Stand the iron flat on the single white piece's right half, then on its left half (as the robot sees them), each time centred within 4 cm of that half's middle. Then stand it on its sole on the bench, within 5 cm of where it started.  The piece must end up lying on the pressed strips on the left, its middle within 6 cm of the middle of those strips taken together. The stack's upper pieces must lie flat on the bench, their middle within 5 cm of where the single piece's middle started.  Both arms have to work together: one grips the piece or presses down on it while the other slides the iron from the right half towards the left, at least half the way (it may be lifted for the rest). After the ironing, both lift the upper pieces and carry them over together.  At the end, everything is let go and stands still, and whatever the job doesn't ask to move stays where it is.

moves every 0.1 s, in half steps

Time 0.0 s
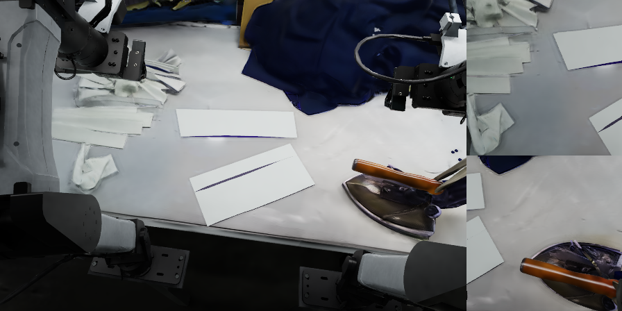C558 R581599339503588547599502489098 L446598360504588547599502487098

R503510497495488498500 L507514495496502495493
R506522494489478493500 L513528489492504490493
R511538488482462489492 L526558478486506477482
R513552483475448488492 L541572471482510466485
R512560479468440488491 L549580464481512458477
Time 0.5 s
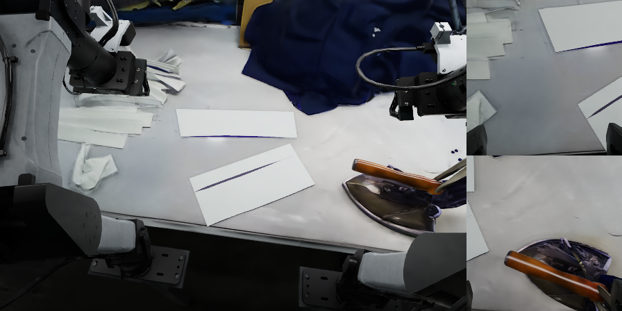C558 R584604338503591541600495504090 L449610356513593535599491486074

R507562477466434486495 L553578465484512455484
R503562473466430486492 L558578465486514452476
R504562469466430486495 L560576466487516451484
R509560465466432486493 L562574470487516450476
R515560463465434485495 L562574470487516450484
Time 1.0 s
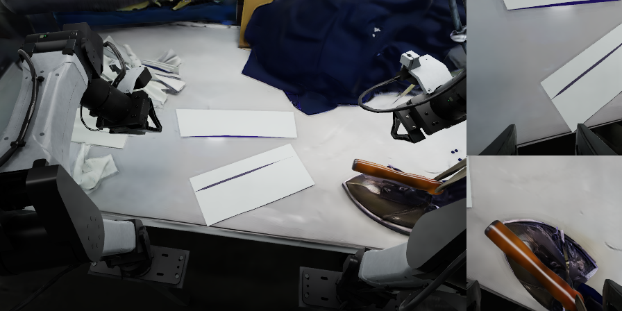C558 R587614337498597526589490544079 L457630348539590517592463485035

R517562462462434483492 L562574470487514450476
R518562460460434482494 L562576470484514448484
R519560462460434482492 L555570475485512450484
R519558462460432482495 L550562479486510454492
R519556464462434481493 L540540486493508462490
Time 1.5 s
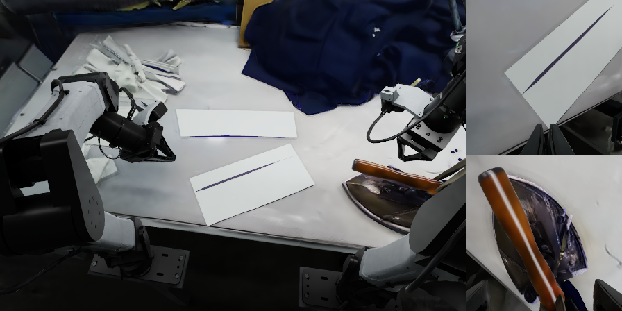C558 R591625333502600507565494576067 L466648341561579502579440487003

R519556468464434481495 L533522491496506470495
R515544476471444483495 L523504498501504478500
R515534482476454487500 L516496499500502483500
R511518488482470491500 L513492495499500485500
R507512489487482494500 L512492492498500488500
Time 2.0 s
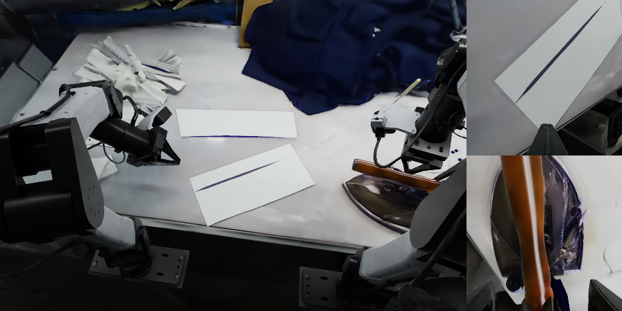C558 R593632330510599496542499591062 L468650341566575501575435484000

R501508489489488498500 L511494490496500489500
R498506488489492499500 L511494490496500489500
R495506487489494499500 L509494490497500491500
R495506487489494499500 L507494491495500493500
R495506487492496501500 L506496492494500496500
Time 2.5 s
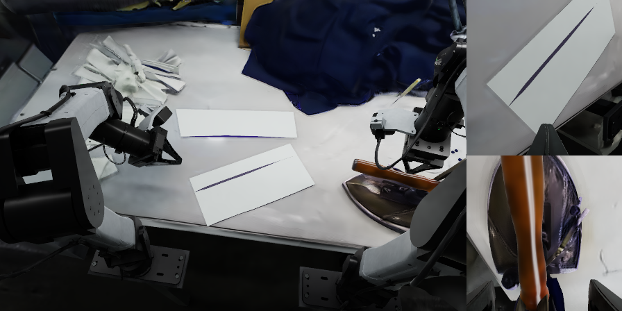C558 R594632331512599495539500592062 L469650341569573502572432484000

R495504487492498503500 L504498492495500498500
R495504487494500502500 L502500493
R496502489 L501500496
R496500489
R497498492
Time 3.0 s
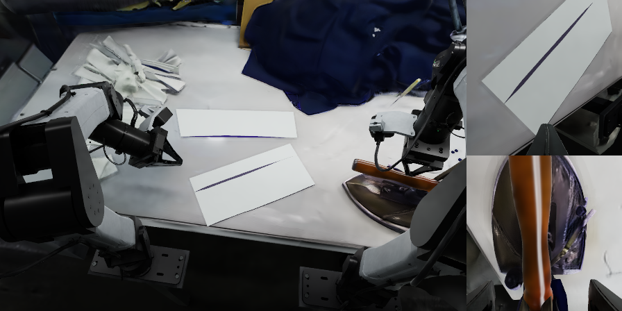C558 R593633329511599493538502592062 L470649340570572500571431485000

R498498494
hold
hold
hold
hold
R511512496 L507516502
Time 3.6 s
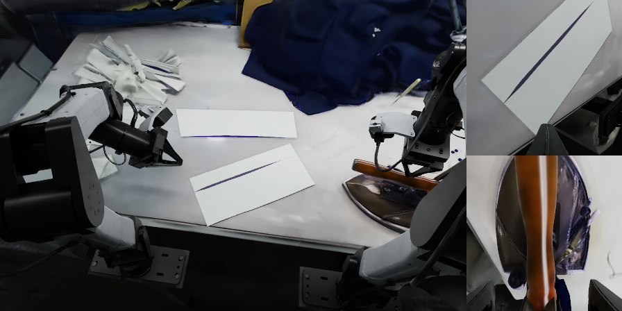C558 R593633329511599492538503592062 L470649340570572500571431485000

R522524490 L512532504
R539548484502498499500 L527564510
R557562487508496497500 L538588523
R554566498511496494500 L536596530507498502500
R544562512514494493500 L527588541511494501500
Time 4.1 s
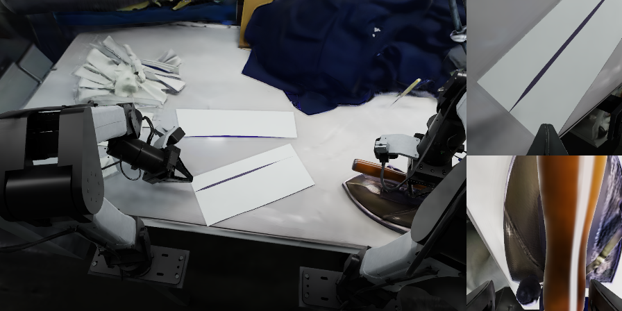C558 R598644322508599487538510592062 L475664336569572493571430489000

R530548519514494493500 L512568547517492500500
R525538517513496494500 L507552544519494500500
R522520522513498494500 L500538536517496500500
R521508523513500494500 L498534530515498499500
R518502521511500494483 L495530523513498500500
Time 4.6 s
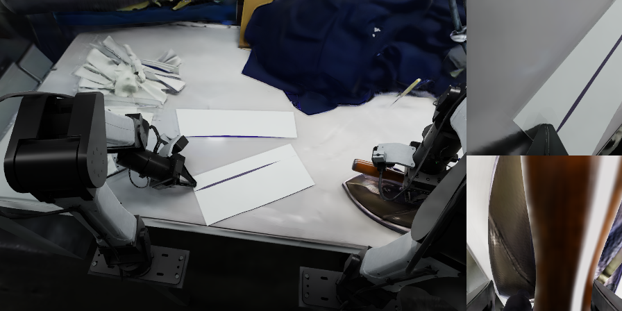C558 R600650323509599489536507593058 L476674338570572496571430489000

R517502518509502495483 L496528518513500500500
R513502514509502495460 L493524517511500502500
R511502509507502495460 L491524516511502507500
R506502498502502499468 L488524515510502509500
R506502498502502499468 L488524513510502511500
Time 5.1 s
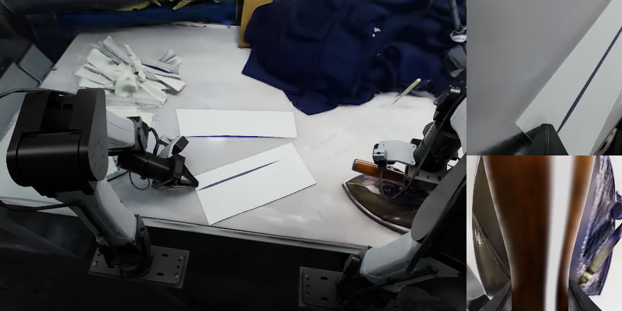C558 R601650325511599492535504594033 L477674338573568497567427490000

R506502498502502499468 L488524513510502511500
R506502498 L488524513511502513500
R506502498 L486524513511504513500
R506502498 L486524513509504514500
R506502498 L486524513509504514500
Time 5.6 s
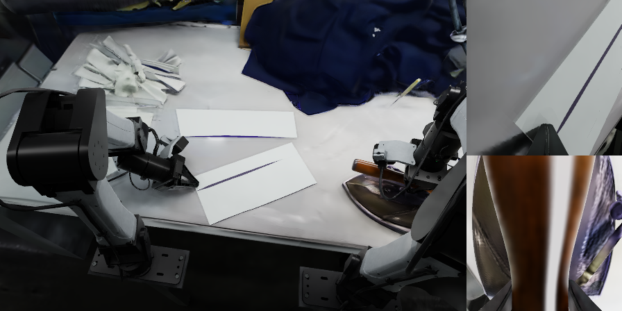C558 R601650325511599492535504594033 L477674338574567498567426490000

R506502498 L486524513509502514500
R506502498 L486524515511502513500
R506502498 L486524515511502513500
R506502498 L486524513509502514500
R504486499 L486524513509502514500
R502470499 L486524513509502514500
R500434500 L486524513509502514500
R497398503 L486524513509502514500
R491372503 L486524513509502514500
R485350505505502496490 L486524513509502514500
R467360516511496490490 L486524513509502514500
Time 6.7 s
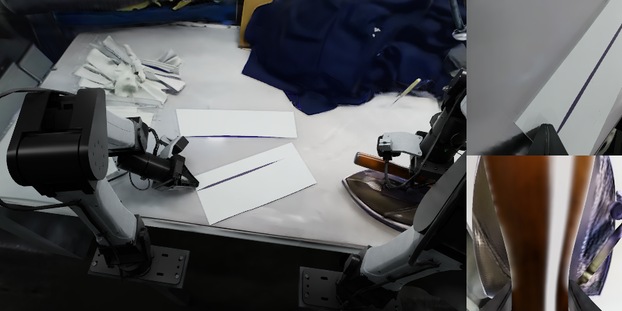C558 R599642325504599487536510593033 L477674338574567498567426490000

R451380523512488485490 L486524513509502514500
R420410532512478487490 L486524513509502514500
R397420533513472489490 L486524513509502514500
R389424534513470489490 L486524513509502514500
R389424534516472490490 L486524513509502514500
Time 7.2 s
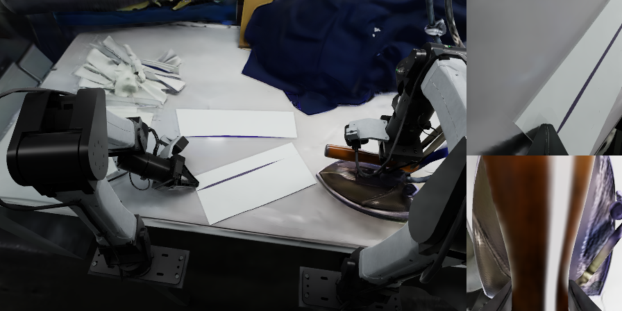C558 R581639332507599487519512598033 L477674338574567498567426490000

R392426535518474490490 L486524513509502514500
R396426536518476492490 L486524513509502514500
R397428540518476492490 L486524513509502514500
R396430542518474492490 L486524513509502514500
R395430545521472493490 L486524513509502514500
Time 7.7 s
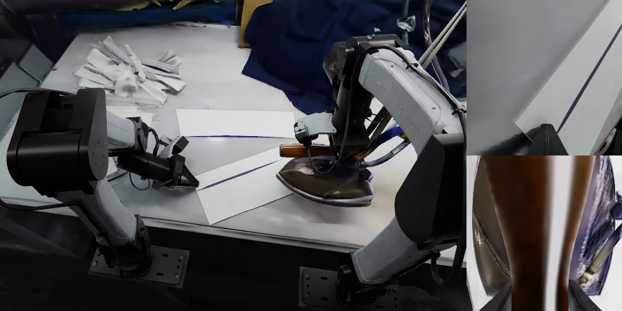C558 R557639339511599489499512599033 L477674338574567498567426490000

R394430543521472495490 L486524513509502514500
R400428541522474497490 L486524513509502514500
R406426541523474498490 L486524513509502514500
R425432534520478497490 L486524513509502514500
R443438526518480498490 L486524513509502514500
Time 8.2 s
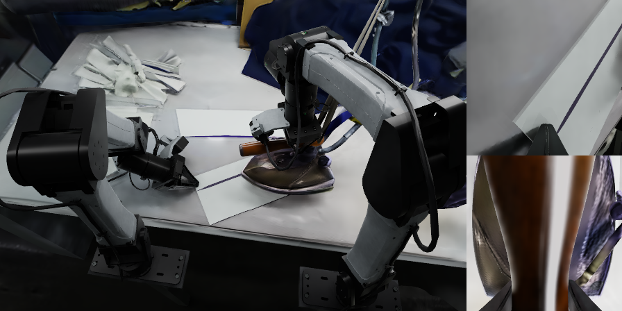C558 R536641346512599491482511598033 L477674338574567498567426490000

R470454517518486496490 L486524513509502514500
R489468512518492496490 L486524513509502514500
R499476511520494497490 L486524513509502514500
R503488508520496497490 L486524513509502514500
R504488505518496496490 L486524513509502514500
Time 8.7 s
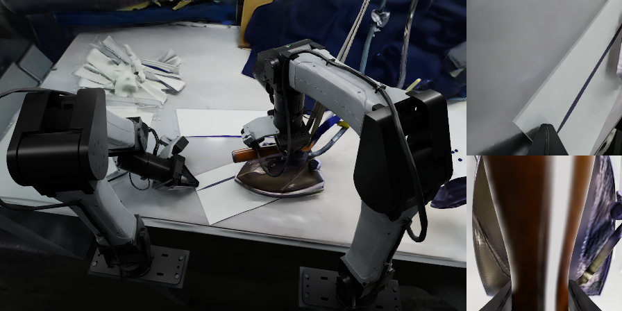C558 R533648346512599491479511597033 L477674338574567498567426490000

R503480508520496497490 L486524513509502514500
R503488509518496498490 L485524512509502514500
R503498509518496498490 L486524513509502514500
R502506512514496497490 L486524513509502514500
R501514515512496498490 L486524513509502514500
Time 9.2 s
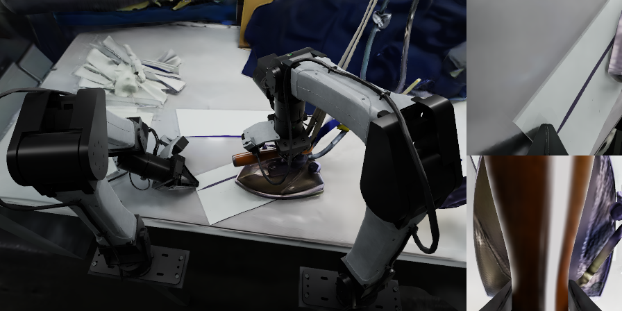C558 R533649345512599495478507597033 L477674338574567498567426490000

R501512515511496496490 L486524513509502514500
R499510515509496497490 L486524513509502514500
R499510515509496495490 L486524513509502514500
R498508518507496495490 L486524513509502514500
R500508517507496495490 L486524513509502514500
R500508517507496495490 L486524513509502514500
R498508518507496495490 L486524513509502514500
R498508518507496495490 L485524512509502514500
R486506509506496500490 L485524512509502514500
R473502501505496502490 L486524513509502514500
R451496487501496510490 L486524513509502514500
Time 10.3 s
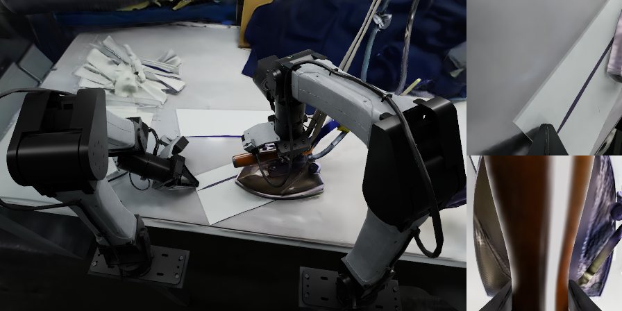C558 R533650345512599497478506597033 L477674338574567498567426490000

R430490476499498515490 L486524513509502514500
R410486466500490517490 L486524513509502514500
R390484458499482522490 L486524513509502514500
R375484452497470522490 L485524512509502514500
R372484449495464523490 L485524512509502514500
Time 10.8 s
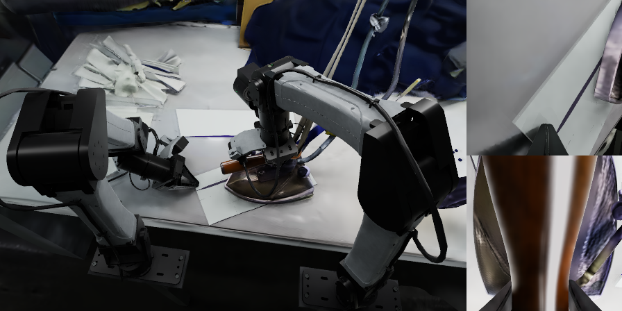C558 R525650341514599499473504596033 L477674338574567498567426490000

R371484452496462525490 L485524512509502514500
R370482454496460525490 L486524513509502514500
R369482459496460525490 L484524514510502516500
R365482460496458525490 L484524514510502516500
R379472463498464524490 L484524514510502516500
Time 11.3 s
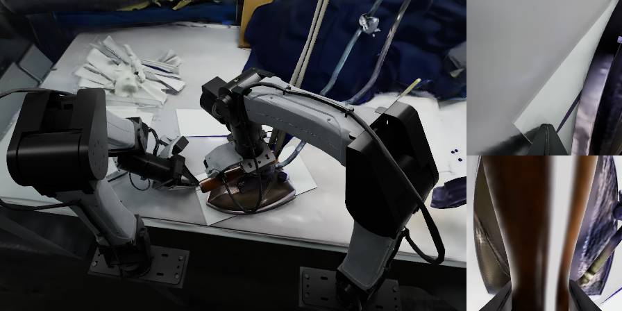C558 R512650336515599502456505590033 L477674339574567498566426490000

R391462468497468522490 L484524514510502516500
R413436475499478515490 L484524514510502516500
R430410482501484510490 L484524514510502516500
R446394485505488509490 L484524514510502516500
R464380483509492507490 L484524514510502516500
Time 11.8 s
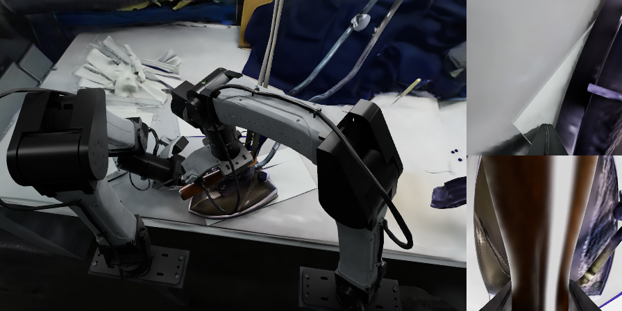C558 R501648334515599500448508585033 L477674339574567498566426490000

R483380482511496507490 L484524514510502516500
R495386485513496508490 L484524514510502516500
R501402489513498508490 L484524514508502516500
R505412490513498506490 L484524514508502516500
R506432492510498505490 L484524514508502516500
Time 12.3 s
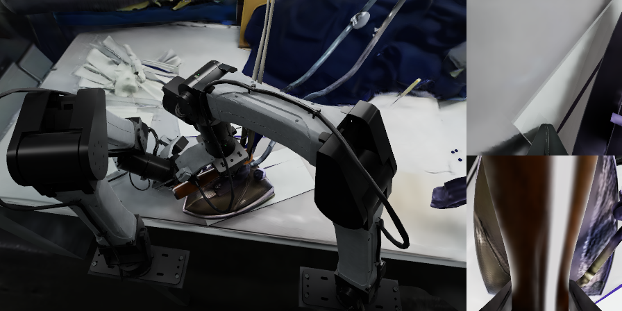C558 R499644333515599500448508585033 L477674339574567498566426489000

R504452492510498503490 L484524514508502516500
R502474493510498505490 L485522512507502514500
R502494493510498505490 L485522512507502514500
R501504496512496504490 L485522512507502514500
R494498502513496508490 L485522512507502514500
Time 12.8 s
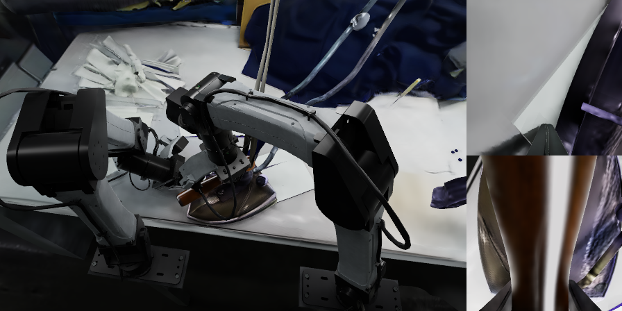C558 R500650331517599499448510585032 L477674339574567498566426489000

R491502505513496508490 L485522512507502514500
R490510508511496507490 L485522512507502514500
R488510508510496505490 L485522512507502514500
R488508508508496506490 L485522512507502514500
R488508508508496504490 L485522512507502514500
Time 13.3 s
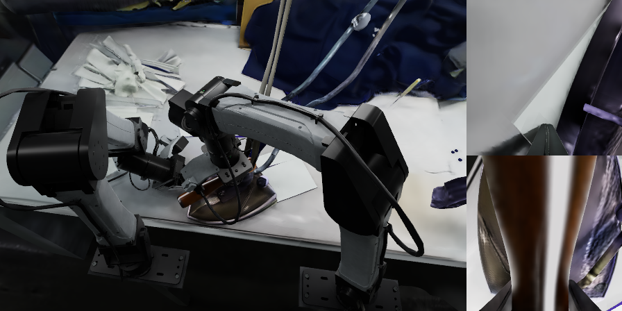C558 R501650331515599501448507585032 L477674339574567498566426489000

R488508508508496504490 L485522512507502514500
R486508509508496504490 L485522512507502514500
R488508508508496504490 L485522512507502514500
R488508508508496504490 L485522512507502514500
R488508508508496504490 L485522512507502514500
R492494507508496504490 L485522512507502514500
R495478504508496504490 L485522512507502514500
R499444503508496504490 L485522512507502514500
R503410501508496504490 L485522512507502514500
R508382504511496507490 L485522512507502514500
R511354502514496510490 L485522512507502514500
R535352503517502513490 L485522512507502514500
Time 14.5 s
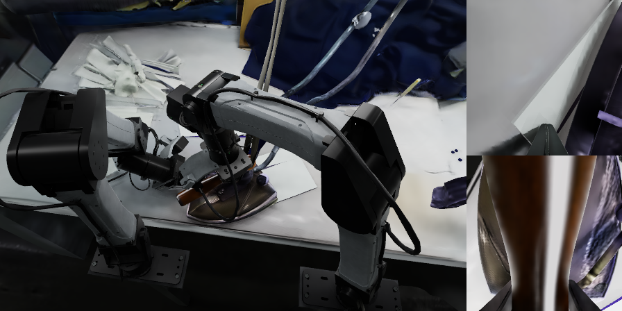C558 R500646331515599499448508585032 L477674339574567498566426489000

R558358501520510514490 L485522512507502514500
R601376497518520511490 L485522512507502514500
R638380488519528506490 L485522512507502514500
R665386481518534502490 L485522512507502514500
R674396476516536499490 L485522512507502514500
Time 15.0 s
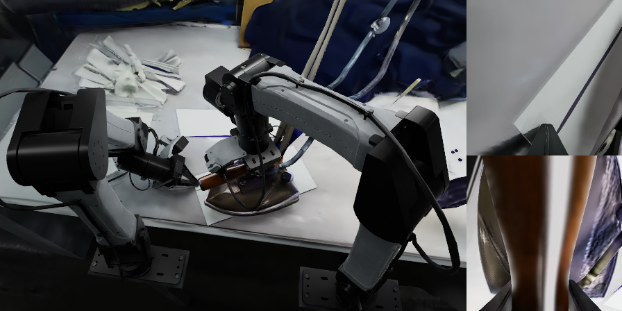C558 R518641332512599496464509593032 L477674339574567498566426489000

R669406475516536499490 L480502509507502514500
R661416476518532498490 L475484509507502514500
R655422478518530496490 L473460507509502514500
R654426480520528495490 L470436504507502514500
R652430481517528494490 L479432501504498518514
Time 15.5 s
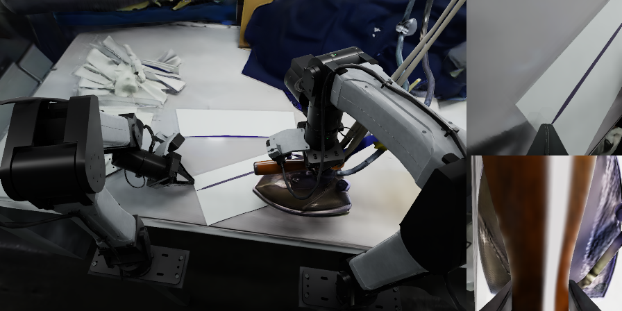C558 R548638330510599490493510599032 L474670339571571500570430487002

R652434479516526492490 L489440491499494522507
R649436478516524490490 L497460480491484535508
R646440477515524488490 L504472475485474548500
R646440475515524488490 L508484474482466557513
R645442477516524486490 L502494474480456560509
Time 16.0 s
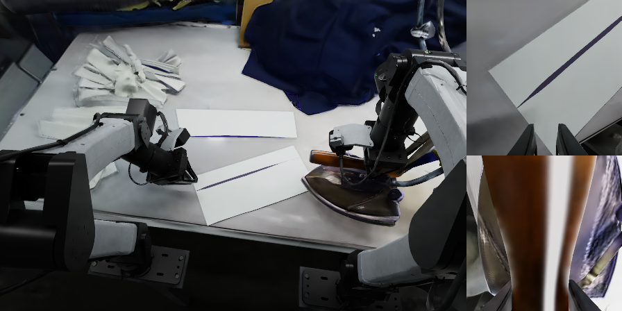C558 R577638327505599487520512597032 L476663334552585501585448492018

R636442483516522484490 L496504476480450564513
R628442492516520484490 L493506479482446565509
R609450503516514484490 L493500486487444566513
R593456512516512484490 L494490496495442565509
R568466519519504481490 L494488506499448558509
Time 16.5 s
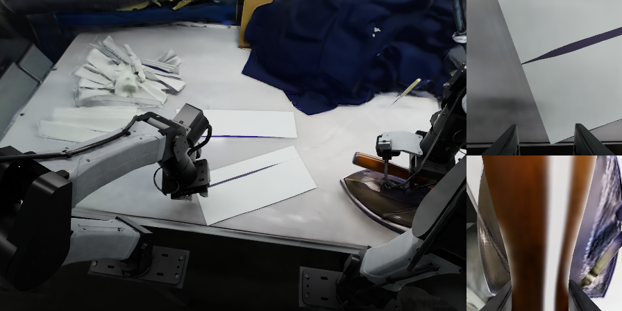C558 R598641322503599485536513592032 L479665326517598494598484513038

R551476518519500481490 L491490505501452551505
R535484515517498481490 L487488511505462534500
R528498507513500483490 L488486515510474522500
R520500504510500486490 L489484518511482513500
R520496504510502486490 L494484519509490507500
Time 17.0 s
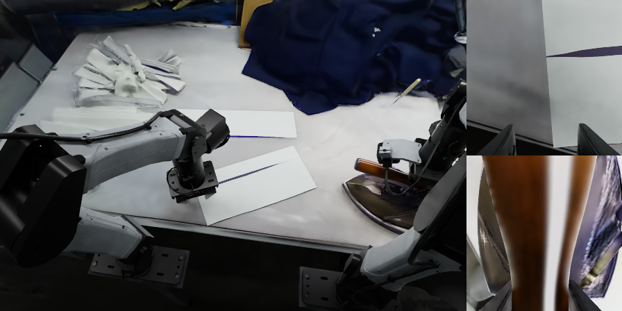C558 R600648323504599488534510593032 L478666324501600493596501528041

R522492509511504483490 L498484518508494506500
R525496512513504483490 L500484517510494505500
R522498509512504485490 L499486515508496504500
R521506512512504485490 L499492509505498502500
R523508511510504486490 L499494504
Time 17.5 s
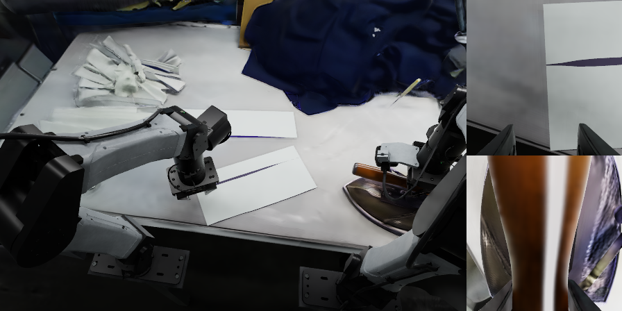C558 R600650322505599489534508594032 L478664327498600497595502531041

R523506511508504487490
R520506510506504487490
R520506508507504489490
R520506508507504489490
R520504508505504490490
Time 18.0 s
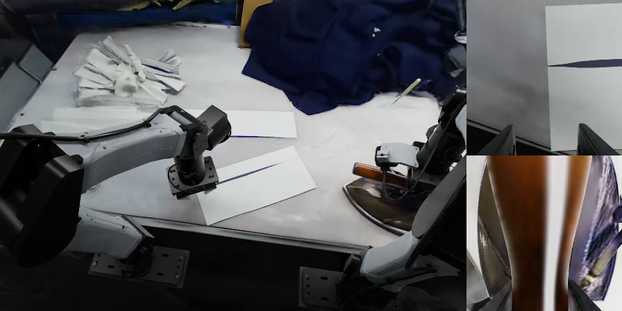C558 R600650323506599490534507594032 L478664327498600497595503531041

R520504508505504490490
R520504508505504490490
R520504508505504490523
R520504508505504490523
R520504508505504490521
R515498512506502492500
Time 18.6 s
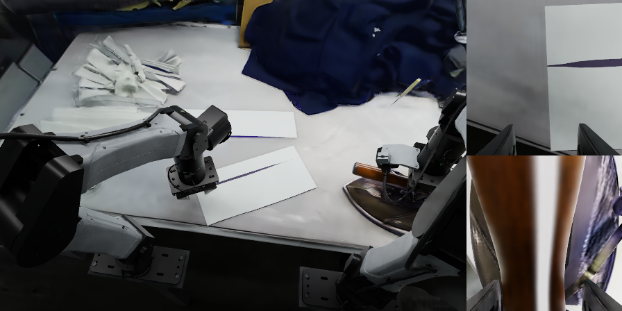C558 R602651323509599491535505593054 L478664327498600497595503531041

R508498510504502494500
R504498505
R497482503
R491464503
R482434508
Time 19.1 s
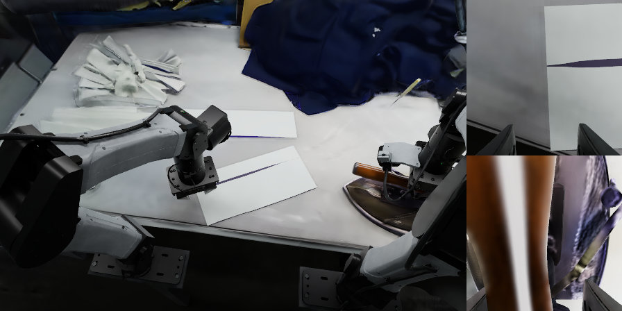C558 R604651324511599492537503593054 L478664327498600497595503531041

R475406509
R452410514501508504500
R434428523505516507500
R404456533505530513500
R380476537504542518500
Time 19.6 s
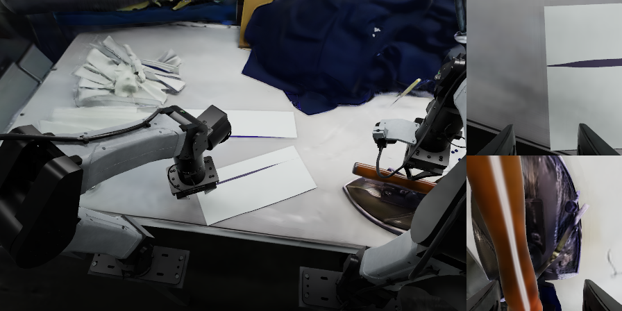C558 R598639330513599494542500591055 L478664327498600497595502531041

R366488547505550521500
R361496550507558525500
R368514552506562523500
R373528550504564524500
R382552551504564518494
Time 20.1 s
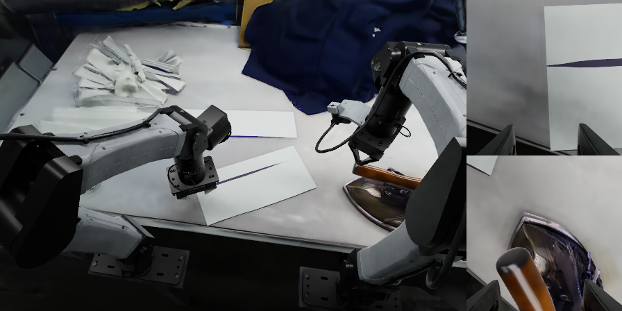C558 R573641340505600496567499574054 L478664327498600497595502531041

R392572554505564515494
R399590552504562511493
R404598552504560511500
R416588550506554511495
R423576548508548510500
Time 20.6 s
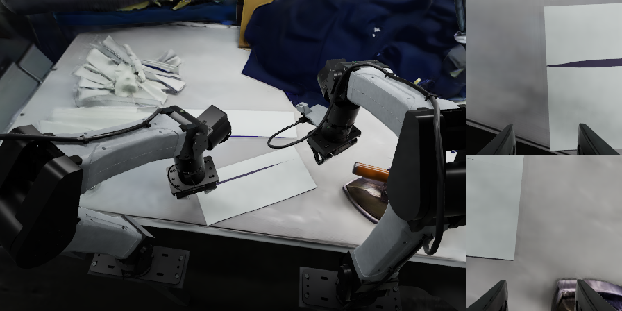C558 R557657347504600496587499548044 L478664327498600497595502531041

R439554538508536510500
R448540528505528509500
R462526518503518509500
R471518508499510509500
R475514502499504509500
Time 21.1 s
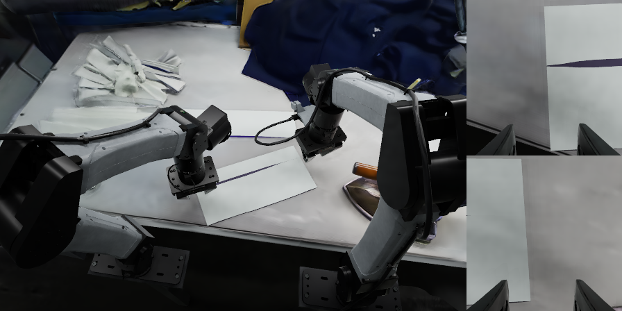C558 R552662351503600500594497535043 L478664327498600497595502531041

R477512500497500510500
R477512500496498508500
R476510498496498508500
R480508498496498508500
R487504500498498505500
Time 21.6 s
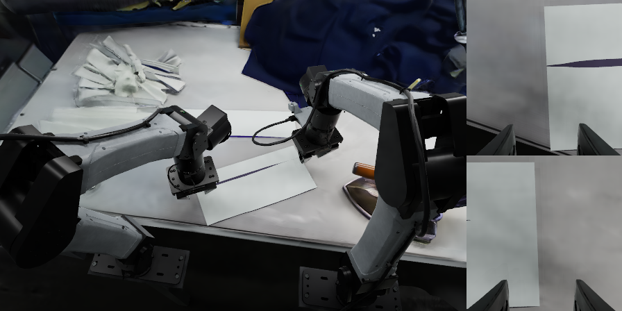C558 R550664351500600498594500535043 L478664327498600497595502531041

R494502500
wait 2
R499498503
R501498502
hold
R501498504
R501498504
R501498504
R501496504
R501496504
R501496504
R501496502
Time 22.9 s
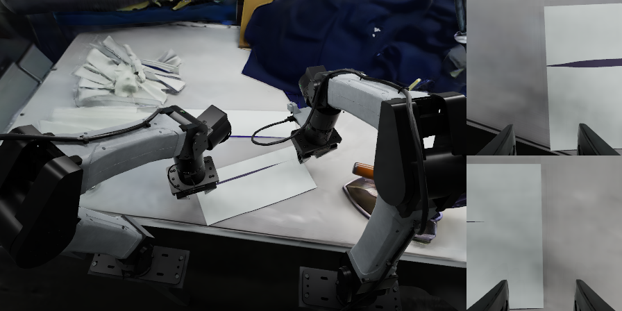C558 R549664351499600498594501535043 L478664327498600497595502531041

hold
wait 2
R499518498500500500490 L504522501500498500492
R497538497500500500490 L509542501500496500492
R494552496500500500491 L511556501500494500492
R497562491 L505568496497492503500
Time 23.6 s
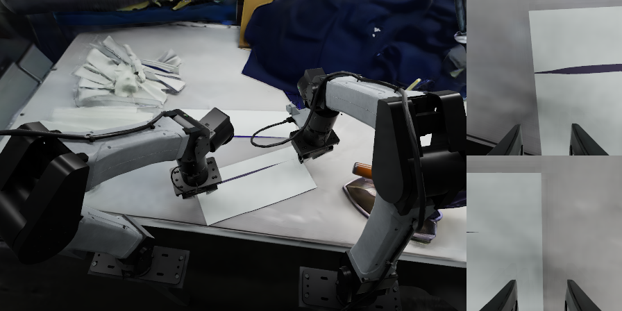C558 R549668352499600499594501535031 L480667328500600499595501531031

R499560490 L500566494495492504500
R500552494 L499558496497494503500
R498536494 L497544497497494503500
R500524494 L494532494497496503500
R499516492500502500470 L493524492497496503470
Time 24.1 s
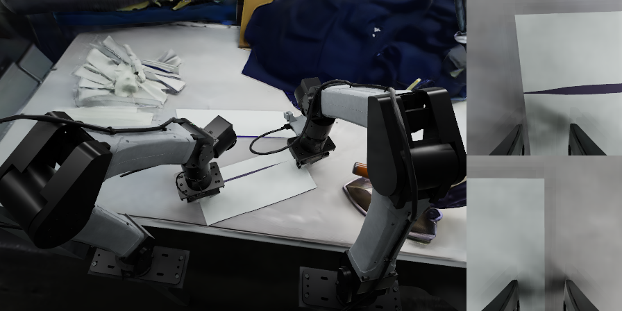C558 R549673352499600499593501535021 L481673329500600500595500532021

R501516489497502499470 L490522489495496504470
R502516487497502499489 L489522487495496504489
R499516485496502501493 L490520489495496504492
R499514485496502501493 L490518489495496504492
R499514485496502499493 L490514491495498504492
